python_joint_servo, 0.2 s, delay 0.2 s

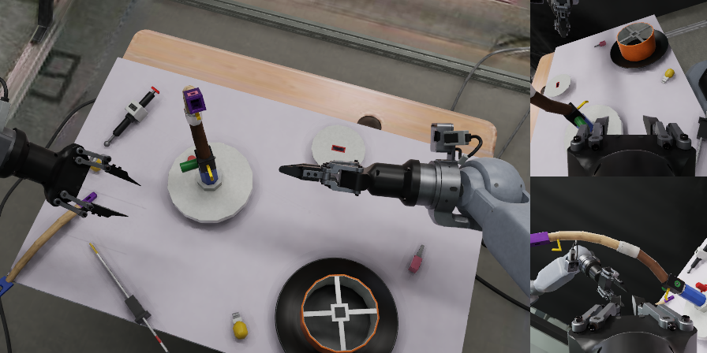R joints 3 66 -69 55 101 -25 -70, 479 104 232, -19 98 -3, 51 8 -86, 16. L joints 59 -4 -3 -92 -31 -27 57, 374 323 190, 14 -71 -69, -96 8 -27, 50. Camera 156 30 983, 37 12 -92, 32 -95 0
right.servo_j([0.045, 1.144, -1.210, 0.960, 1.766, -0.440, -1.230])
right.gripper.move(0.016)
left.servo_j([1.024, -0.066, -0.054, -1.598, -0.535, -0.478, 0.990])
left.gripper.move(0.050)

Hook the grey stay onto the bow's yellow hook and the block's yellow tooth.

right.gripper.move(0.017)
left.servo_j([1.066, 0.004, -0.018, -1.918, -0.154, -0.199, 0.889])
